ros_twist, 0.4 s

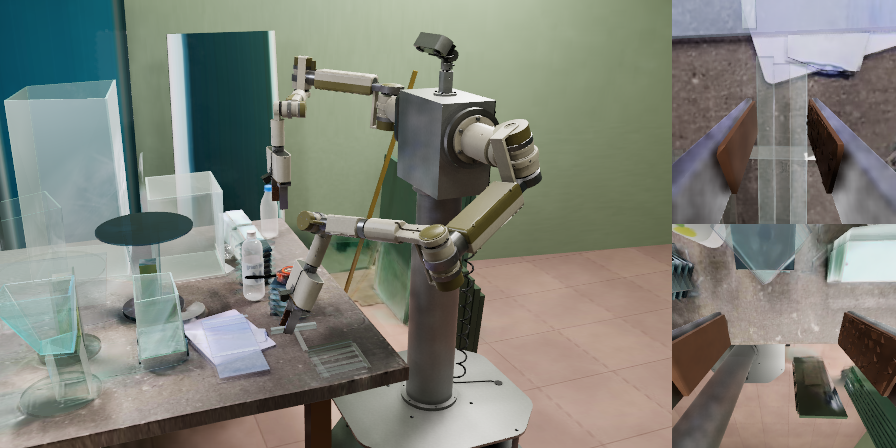R 424 -286 253, 0 0 -100, 0 -100 0, 83. L 533 159 49, 40 -1 -92, -3 -100 -1, 35. Camera 945 1676 913, -32 -88 -34, -94 34 0

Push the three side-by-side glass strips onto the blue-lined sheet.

right_twist: {linear: {x: 0.000, y: 0.000, z: 0.000}, angular: {x: 0.00, y: 0.00, z: 0.00}}
right_gripper: {position: 0.084}
left_twist: {linear: {x: 0.274, y: -0.035, z: 0.002}, angular: {x: 0.01, y: 0.06, z: 0.05}}
left_gripper: {position: 0.028}
